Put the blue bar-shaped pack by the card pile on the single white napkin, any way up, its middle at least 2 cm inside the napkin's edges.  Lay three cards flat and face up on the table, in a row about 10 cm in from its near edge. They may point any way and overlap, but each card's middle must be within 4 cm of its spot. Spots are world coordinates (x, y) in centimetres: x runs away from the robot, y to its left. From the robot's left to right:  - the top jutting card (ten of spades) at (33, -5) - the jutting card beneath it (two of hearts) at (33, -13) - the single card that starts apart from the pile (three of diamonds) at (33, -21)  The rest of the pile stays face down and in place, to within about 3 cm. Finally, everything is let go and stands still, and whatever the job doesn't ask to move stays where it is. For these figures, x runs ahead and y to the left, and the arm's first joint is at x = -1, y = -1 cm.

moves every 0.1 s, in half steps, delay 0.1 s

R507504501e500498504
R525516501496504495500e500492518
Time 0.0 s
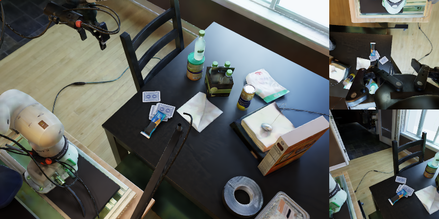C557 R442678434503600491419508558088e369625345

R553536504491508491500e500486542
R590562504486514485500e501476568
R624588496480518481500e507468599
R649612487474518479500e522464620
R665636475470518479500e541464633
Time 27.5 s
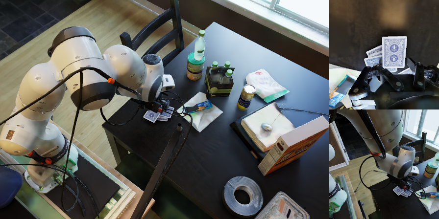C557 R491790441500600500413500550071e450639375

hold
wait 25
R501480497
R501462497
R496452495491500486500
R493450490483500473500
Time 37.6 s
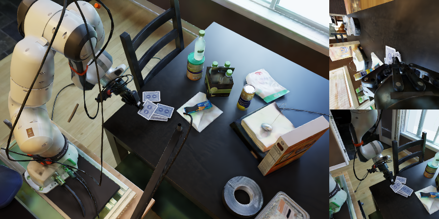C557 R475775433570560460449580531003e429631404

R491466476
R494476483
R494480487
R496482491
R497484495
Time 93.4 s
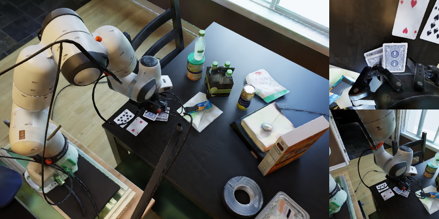C557 R488791440500600501410499544071e442634390

hold
hold
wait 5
R501482502
R501464502
R498456501493500486500
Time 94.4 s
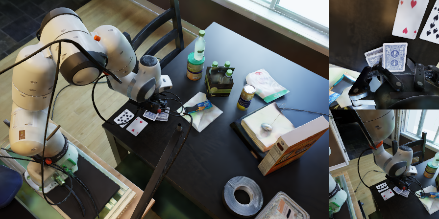C557 R488790440500600501410500543071e440633391

R495454498485500474500
R484460499479500461460
R474466506479500455460
R468474511477502451460
R469480510479504450460
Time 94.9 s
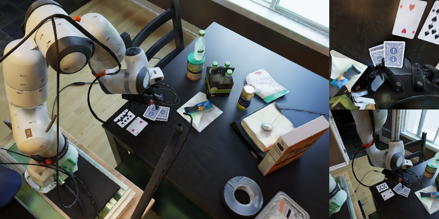C557 R486784440519598491411521540054e431629395

R473486508478504449467
R477492509478504449476
R480498509479502450486
R480504509479502450495
R481516511479500450500
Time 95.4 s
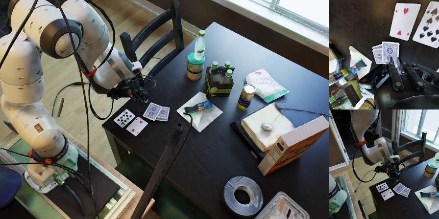C557 R480781442551582476425557534016e422628405

R479528512479500450500
R487540510480500458500
R497548512485500467500
R508548512489500477500
R514546511491500482500
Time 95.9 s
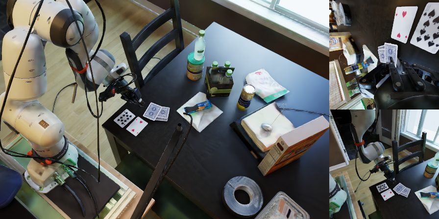C557 R476783442571563468443577527016e420633416

R513542509491502486500
R510540511494502492500
R505538511496500495500
R503536512
R504530509
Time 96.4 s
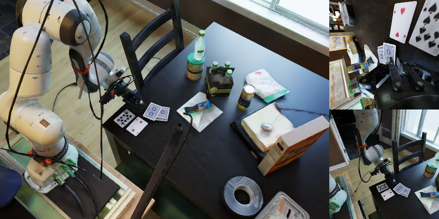C557 R477787442574559466447581525016e422638421

R503526507
R503522507
R502520508
R502518508
R502518508
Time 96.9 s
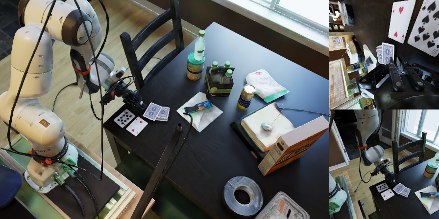C557 R477788442574559466447581525016e423639423

R501518506
R502514504
R501508502
hold
hold
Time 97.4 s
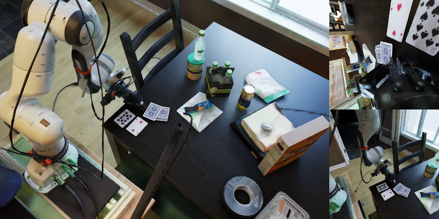C557 R478790443574557466448582524016e423641424

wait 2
R506504495
R513506494
R516508492
R514508493
R515508490
R515508490
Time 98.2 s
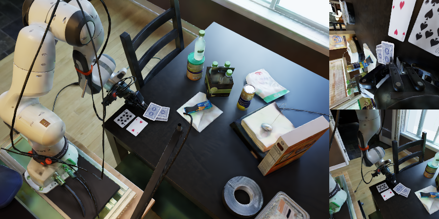C557 R480790443575556466448583523016e424642425

R518506487
R516506488
R511506490
R506506493
R502506495
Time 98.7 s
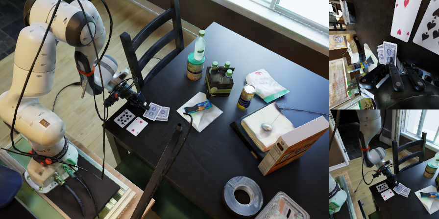C557 R482790442575556466449583523016e424642424

R502506495
R502506495
R502506495
R500506496
R500506496
R500504496
R500502496
R500502496502502504484
R498502496502502504484
R498500496502502504487
hold
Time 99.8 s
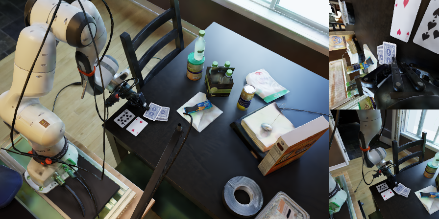C557 R482790442575557466448582524004e425641424

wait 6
R498490496
R498480496
R490442489
R481402483
R455380462
R432370441
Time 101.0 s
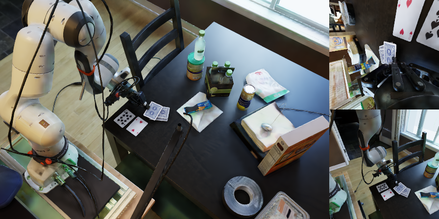C557 R482784441574558466448581526004e423637419

R438398445
R454428455
R474454468
R486472480
R493482490
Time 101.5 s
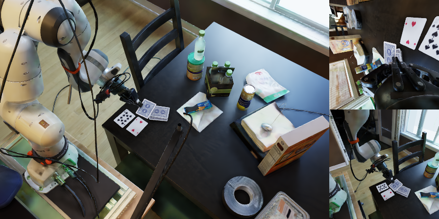C557 R475773434574558466448581525004e415627409

R499488498
R501494502
R502498504
hold
hold
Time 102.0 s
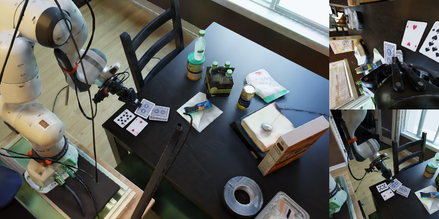C557 R474771434574558466447581525003e413626407

hold
hold
hold
hold
hold
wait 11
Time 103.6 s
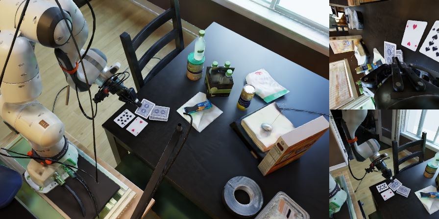C557 R474771434574558465447582524003e414626408

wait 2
R500498500466472516497
R500498500431446533497
R502498499406428545497
R501498497424440536497
R504500498417434540497
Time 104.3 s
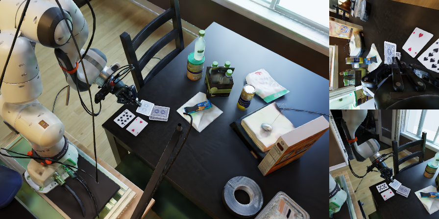C557 R474771435574558465435575488003e414626408

R502500499406426545497
R502500499397418549497
R502500499419436539497
R502500499415432540497
R503500501410428543497
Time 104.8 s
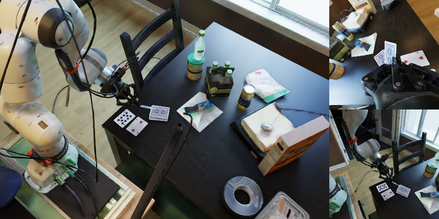C557 R474772435573557464441528424003e415626407

R501500502428442534497
R503500501421436540497
R502500499414430543497
R502500499429442536497
R500500500420436541497
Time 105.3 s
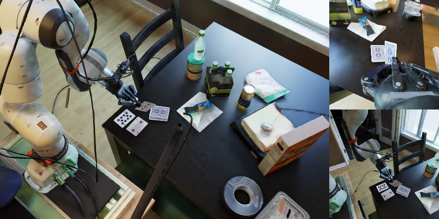C557 R474772435574557464477471407003e415626407

R500502500412430544497
R498502501429442536497
R499500498421438538497
R499500498412432542497
R499500498428444534497
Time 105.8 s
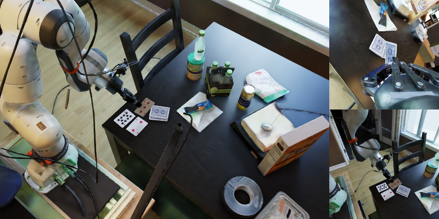C557 R474772435574557464522429433003e416626406

R509500472448468527497
R521498441466488521497
R526498425475498517497
R530500410478502515497
R531500403479504517497
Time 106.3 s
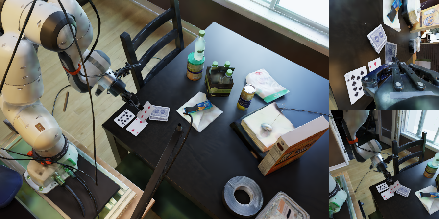C557 R477772429572556459538419456003e418626405

R527498407483502515497
R527510412485502514497
R525524417488500512497
R522530430493498512497
R506542457496496511497
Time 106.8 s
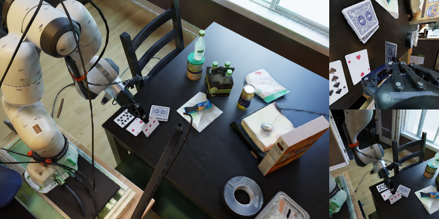C557 R483774412566555449541416464003e422627403

R492548484500496509497
R481548507501494506497
R478548519504494503497
R484536523505494502497
R487532524504494500497
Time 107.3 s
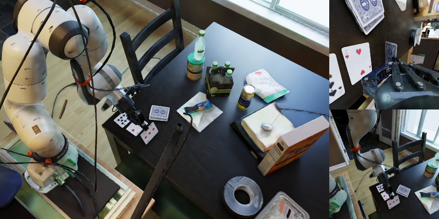C557 R481781408563556447545417466003e426630405

R489528523504496498497
R493522519504496498498
R495522513504496498514
R498520510504496498514
R499522507504496498513
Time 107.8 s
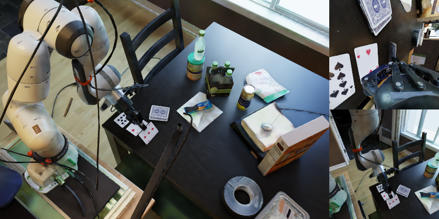C557 R479784410563557447546418466012e429632407

R502522508
R503524507
R503524507
R505524506
R504518505
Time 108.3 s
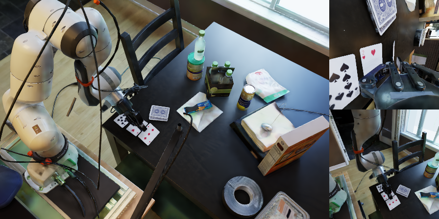C557 R479787411563557448546418466016e431634409

R504512505
R506506504
R506504504
R506502504
R505502502
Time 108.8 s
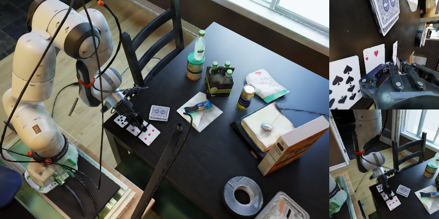C557 R479789411564557448546418465016e432636410

hold
hold
hold
hold
hold
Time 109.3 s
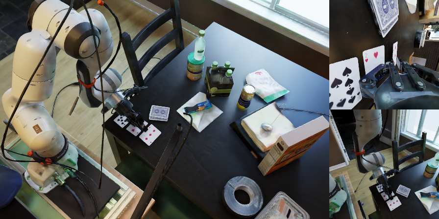C557 R480789411565557450545418466016e432636411

R483496510
R468492522
R466456523
R467420518
R471384514500502500540
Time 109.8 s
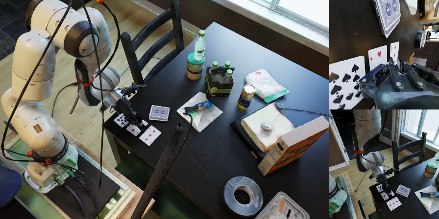C557 R476788415565558450545418465016e428634409

R476360509498502501540
R474348506497500499540
R469348504496500500540
R473384495496498500540
R481422487496498500540
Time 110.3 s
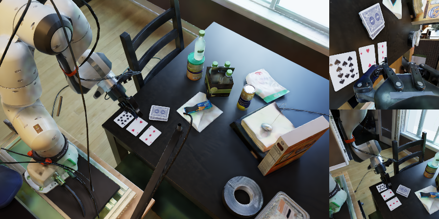C557 R473769419565558450545418463050e415624401

R487456482496498502534
R488478479495500503525
R490488485495502504516
R490490489495502504507
R494488492
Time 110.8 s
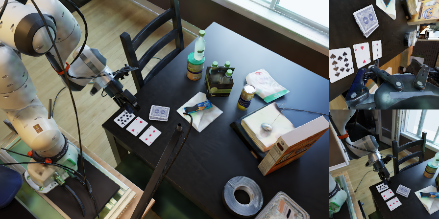C557 R472763418565557450544418464088e408620395

R497488495
R501490493
R502494495
R503498496
hold
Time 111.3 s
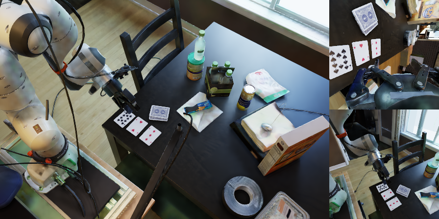C557 R471761417565557449545418465088e406619394

hold
hold
R501504502
R501504502
R501504502
R501504502
R501504502
R501504502
R501504502
R501504502
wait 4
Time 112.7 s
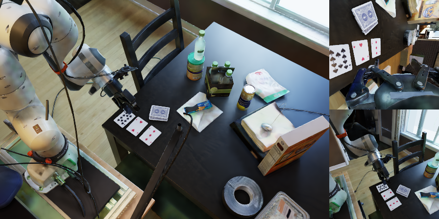C557 R471761417564557449545418465088e406620394

hold
hold
hold
hold
hold
hold
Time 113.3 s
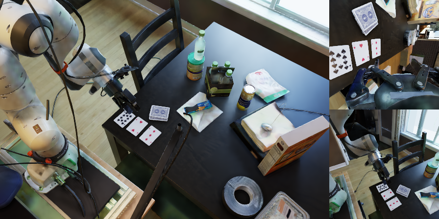C557 R472761417564557449545418465088e406620394

hold
hold
hold
hold
hold
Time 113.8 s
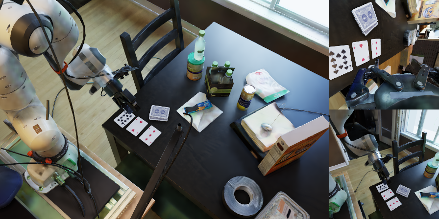C557 R472761417564557449545418465088e406620394

hold
hold
hold
hold
hold
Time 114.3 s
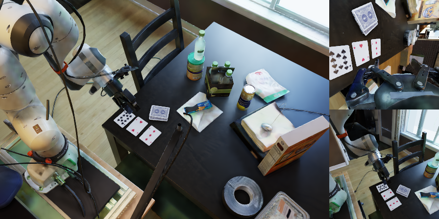C557 R472761417564557449545418465088e406620394

done
